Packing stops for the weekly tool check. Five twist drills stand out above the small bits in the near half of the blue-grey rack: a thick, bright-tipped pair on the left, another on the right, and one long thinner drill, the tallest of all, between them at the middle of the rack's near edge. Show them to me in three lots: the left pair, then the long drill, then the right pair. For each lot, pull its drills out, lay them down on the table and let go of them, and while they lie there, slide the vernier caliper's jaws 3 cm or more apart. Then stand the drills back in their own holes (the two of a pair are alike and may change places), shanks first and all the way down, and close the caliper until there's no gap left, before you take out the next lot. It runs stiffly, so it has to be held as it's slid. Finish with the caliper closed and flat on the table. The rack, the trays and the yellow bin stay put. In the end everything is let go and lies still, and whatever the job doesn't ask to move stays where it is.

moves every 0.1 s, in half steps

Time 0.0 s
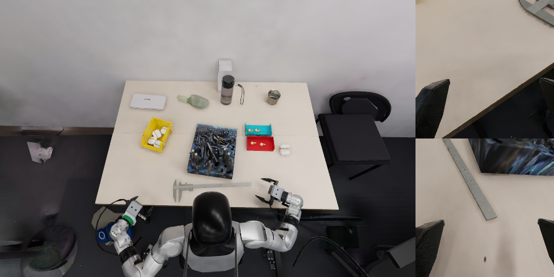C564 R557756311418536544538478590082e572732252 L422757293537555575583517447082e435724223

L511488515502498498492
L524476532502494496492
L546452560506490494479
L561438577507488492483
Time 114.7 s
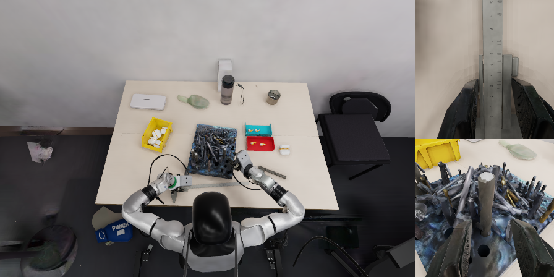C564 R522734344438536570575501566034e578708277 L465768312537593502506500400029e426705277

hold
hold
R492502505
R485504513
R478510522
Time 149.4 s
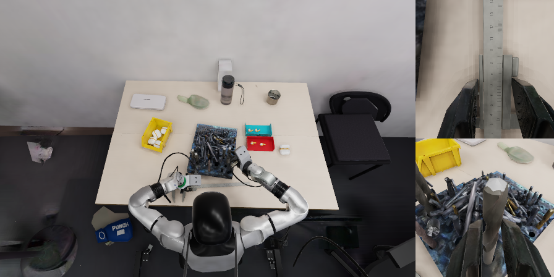C564 R521724344441540570577503563016e578697278 L476767312537593502506500400029e430707283

R496488506510498503490
R496486504508500503490
R496484504508500503490
R496484504506500502490
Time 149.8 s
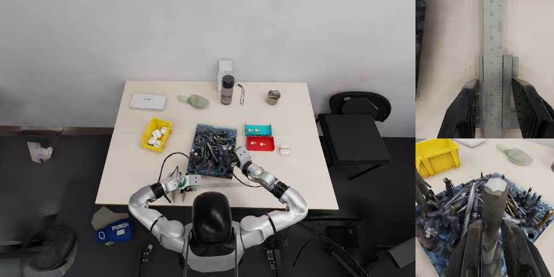C564 R521725344441538571578502563016e578697278 L476767312537593502506500400029e430707283

R496484502506498502490
R496486502506498500490
R496484502506498500490
R498486504506500500490
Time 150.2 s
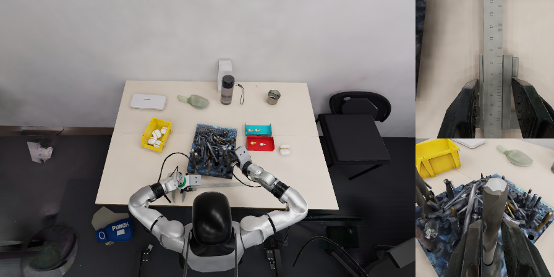C564 R520724344441538571577502563016e578698278 L476767312537593502506500400029e430707283

R498488502
R500492502
R500496500
hold
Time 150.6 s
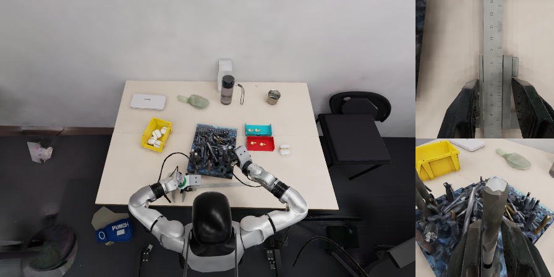C564 R520723345441536572578501563016e578697278 L476767312537593502506500400029e430707283

hold
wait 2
R500506498
R500512496
R500514496
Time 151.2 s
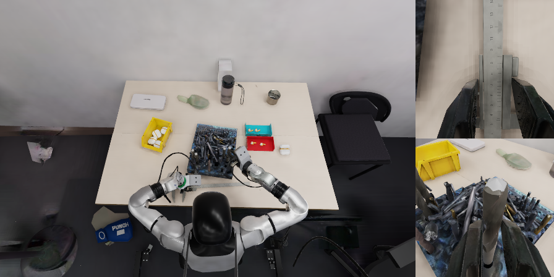C564 R520723344441536572577501563016e578698278 L476767312537593502506500400029e430707283

R500516496
R500520494
R498520494
R498512496
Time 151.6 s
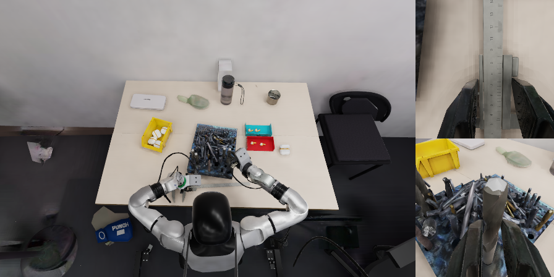C564 R521726344441536572578500563016e578698278 L476767312537593502506500400029e430707283

R498506498
R498506498
R498506498
R498506498
R500504498
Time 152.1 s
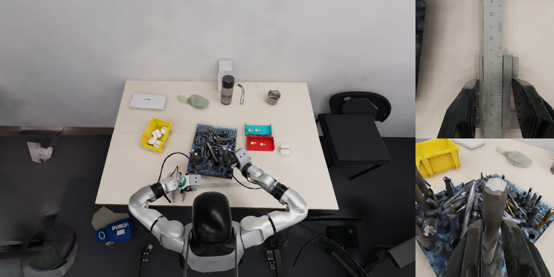C564 R520726343441536572578500563016e578699278 L476767312537593502506500400029e430707283

R500508498
R500510500
R500512500
R500514500
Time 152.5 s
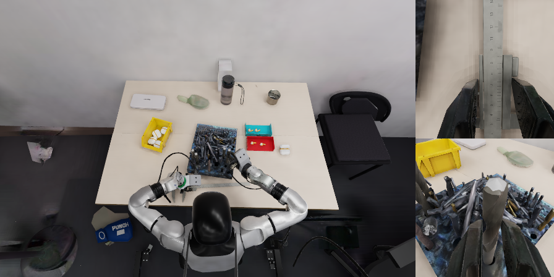C564 R520727343441535572577500563016e578699278 L476767312537593502506500400029e430707283

R502518500
R502518500
R502516500
R502516500
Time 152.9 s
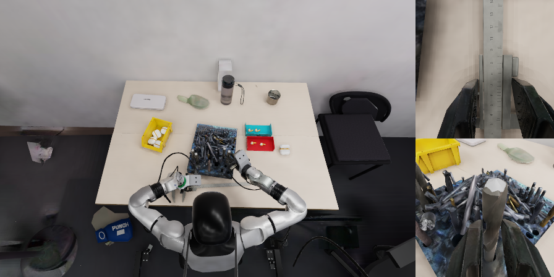C564 R520730343441536572577501563016e578700278 L476767312537593502506500400029e430707283

R500516500
R500516500
R502516500
R502518502
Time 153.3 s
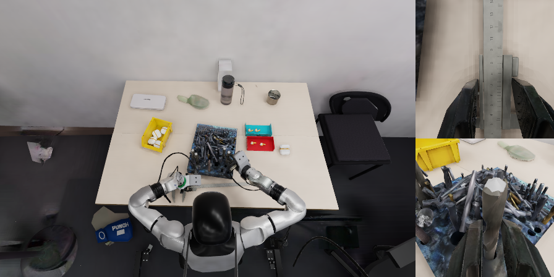C564 R520732343441536572577501563016e578702278 L476767312537593502506500400029e430707283

R502514502
R502514502
R502516500
R502514500
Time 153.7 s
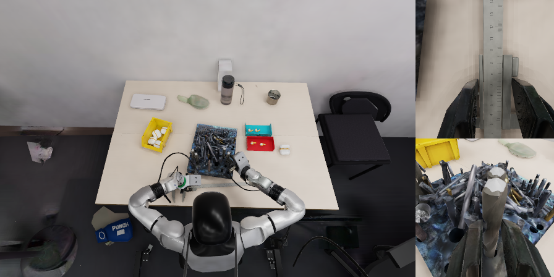C564 R520735343441536572577501563016e577704279 L476767312537593502506500400029e430707283

R502514502
R502514502
R502514502
R502514500
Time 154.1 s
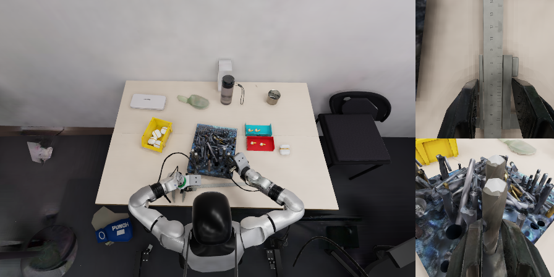C564 R520737343441536572578501563016e577705279 L476767312537593502506500400029e430707283

R500514500
R502514500
R502518500
R502524498
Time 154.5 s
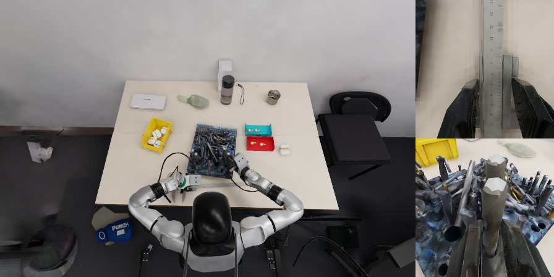C564 R520738344440533573577500563016e577706279 L476767312537593502506500400029e430707283

R500500500500500500490
R500500500500500500490
hold
hold
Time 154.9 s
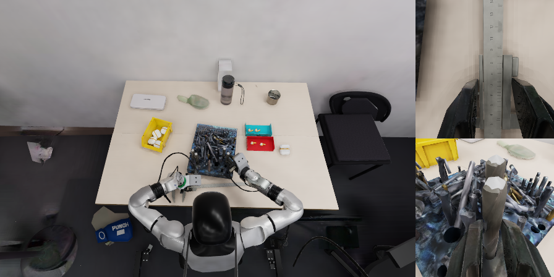C564 R520738344440533573577500563016e577706279 L476767312537593502506500400029e430707283

hold
R500502500498500500523
R500502500498500500523
R500502500498500500518
hold
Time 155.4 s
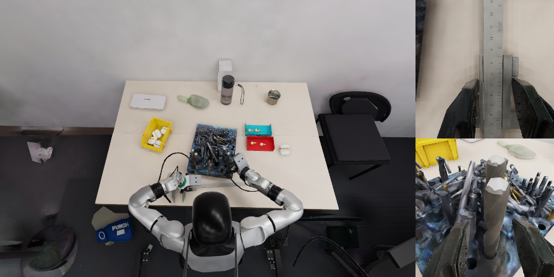C564 R520738344440533573577500563037e577707279 L476767312537593502506500400029e430707283

hold
hold
hold
R504498494
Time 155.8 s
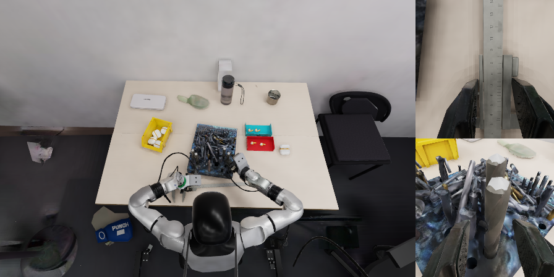C564 R520738344440533573577500563037e577706279 L476767312537593502506500400029e430707283

R509498489
R516496479
R518494471
R527492458498492496500
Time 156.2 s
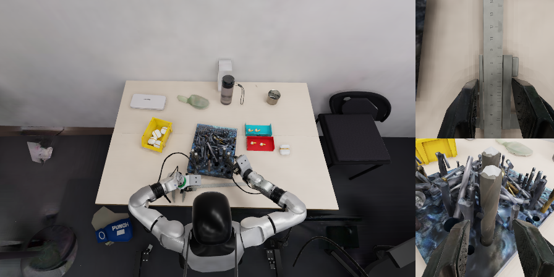C564 R523738341441534573578499563037e578704276 L476767312537593502506500400029e430707283

R532494448495484490500
R538502443488470477500
R536510441482458469500
R538528445479454460500
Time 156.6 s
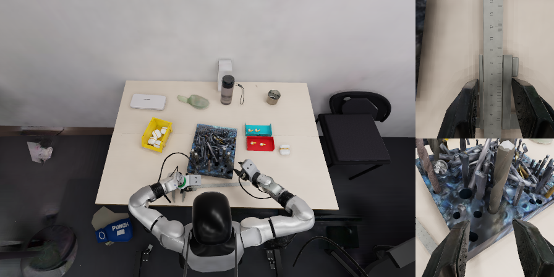C564 R530737331434547558563494577037e580693270 L476767312537593502506500400029e430707283

R542538453479452456500
R541552459479452454500
R543558463479454452500
R541568467479454452500
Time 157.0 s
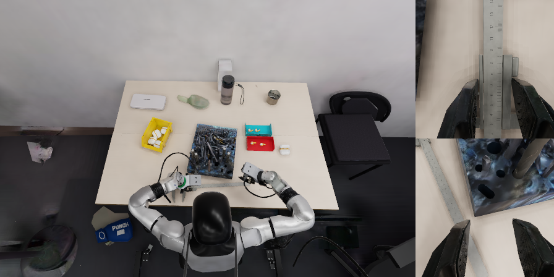C564 R535745324434569531535492593037e580693271 L476767312537593502506500400029e430707283

R540570471482454451500
R540570477481458453500
R540568477483460455500
R536558481485468463500
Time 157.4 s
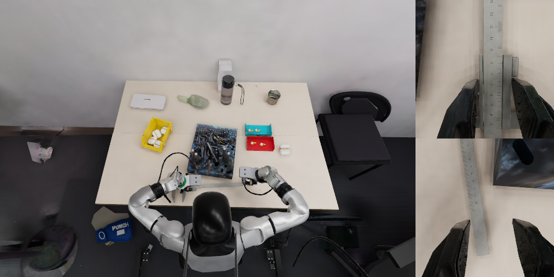C564 R538755320448585507506496600037e578699276 L476767312537593502506500400029e430707283

R533548482488474467500
R525536488492482475500
R521528489493488481500
R517516493495494490500
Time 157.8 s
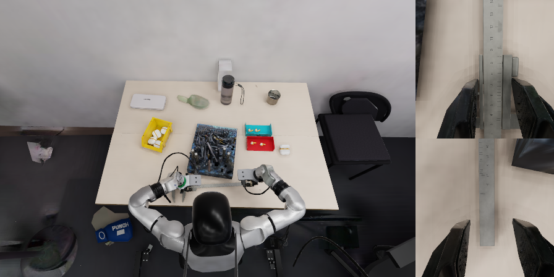C564 R541760318458591498495500600037e577701279 L476767312537593502506500400029e430707283

R512510495496498494500
R508506497
R504506498
R504504498
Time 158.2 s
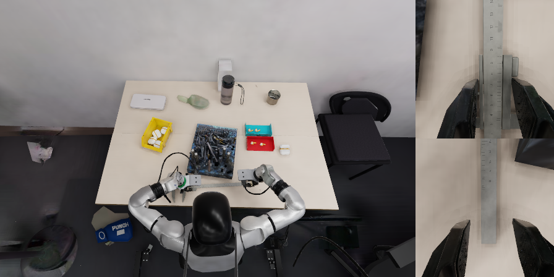C564 R542761318459591496494501600037e577702280 L476767312537593502506500400029e430707283

R506504498
R506504498
R504502498
hold
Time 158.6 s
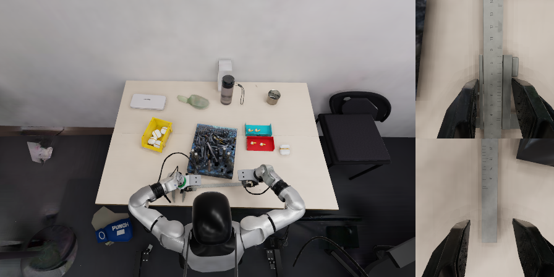C564 R542761317460592496494502600037e577702280 L476767312537593502506500400029e430707283

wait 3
R500508500
R500514498
R500524498
R500530498
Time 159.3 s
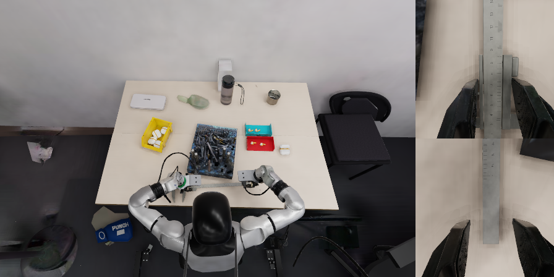C564 R542764317461592496494502600037e577703280 L476767312537593502506500400029e430707283

R500530498
R500526500
R500518500
R498514500
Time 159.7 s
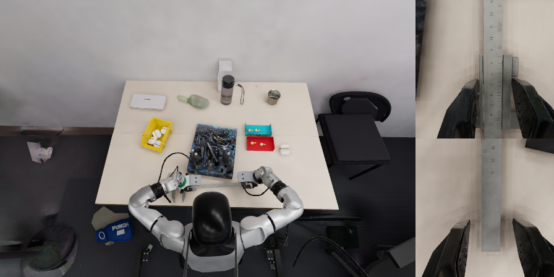C564 R542767317460592496494501600037e577705281 L476767312537593502506500400029e430707283

R498510498500502500463
R500510496500502500463
R501510490496502500477
R503506492496502500484 L502500496
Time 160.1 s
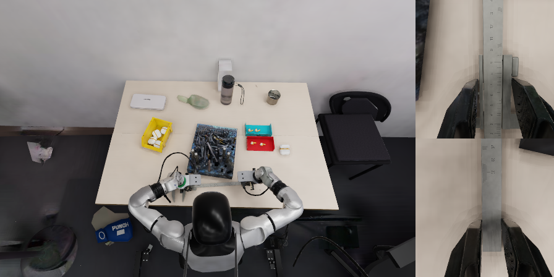C564 R542767318460592498494499600017e576705281 L476767313536593503507501400029e430707283

R503506492496502500484 L502500496
R503506492496502500484 L502500496
R503502492
R503496492
R503496492 L500500498
R502498496 L496502500
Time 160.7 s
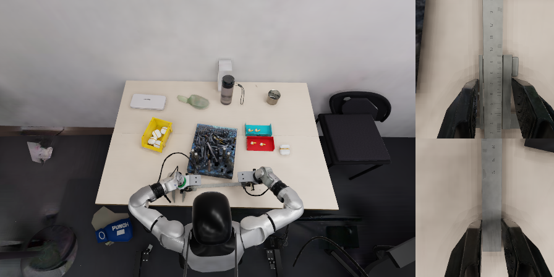C564 R543767317461592497494501600017e577704280 L476767312537593502506500400029e430707283

L480502501
L466502500
L460502499
L462504499
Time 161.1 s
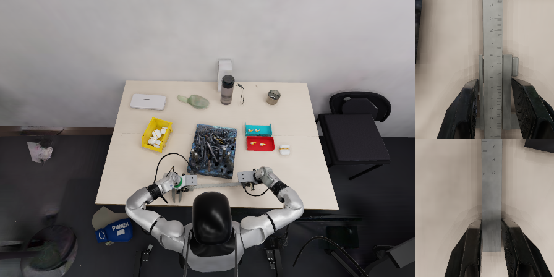C564 R543767317460592497494501600017e577704280 L472767312537593502506499400029e428706280

L470504500
L474504500
L476504500
L476504500
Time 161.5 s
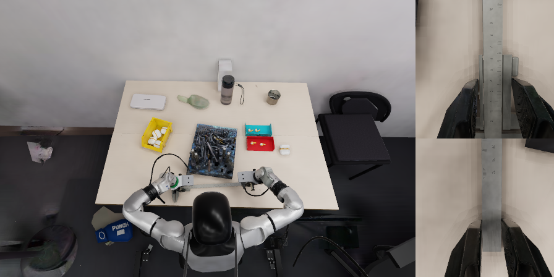C564 R543767317460592497494501600017e577704280 L467767312537593501505499400029e427705278

L478506500
L480506501
L484506501
L486506501
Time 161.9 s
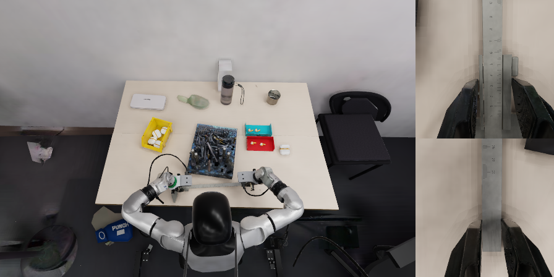C564 R542767317460591497495501600017e577704280 L466767312538592502505500400029e426705277

L492506501
L496508500
L496508500
L494506502
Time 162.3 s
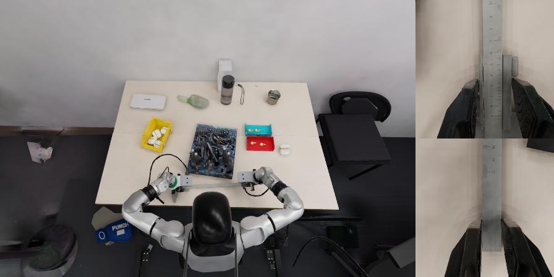C564 R543767317460592496495502600017e577704280 L467767311538592501505499400029e426705277

L492506501
L492504501
L492504501
L492504501
L492504501
L494504502
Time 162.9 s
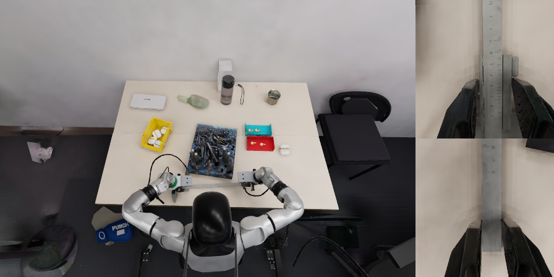C564 R542767317460592497495502600017e577704280 L466767312538592502505500400029e426705277

L494504502
L494504500
L496502500
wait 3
L498500500498500500514
L498500500498500500509
L500500500500500500507
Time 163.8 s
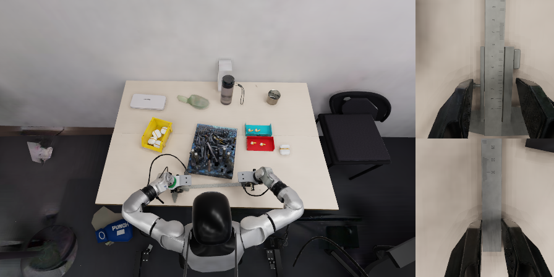C564 R542767317460592497495501600017e577704280 L465768312536593502507499400038e426705277

L508498499
L508498499
L506500500
R498498500500500500514 L504486500
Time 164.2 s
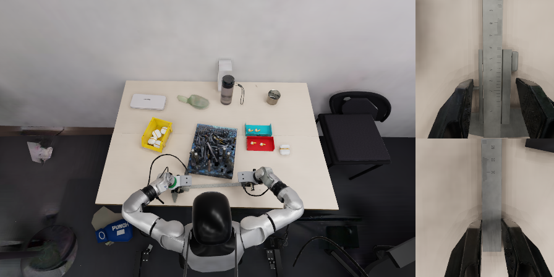C564 R543767317460592497495501600018e577704280 L465768312537593502506500400038e426704277

R498498500500500500508 L502474500
R500488500500500500510 L496454502500500498506
R498478498 L492442501500500498507
R502458496498498500508 L478444500
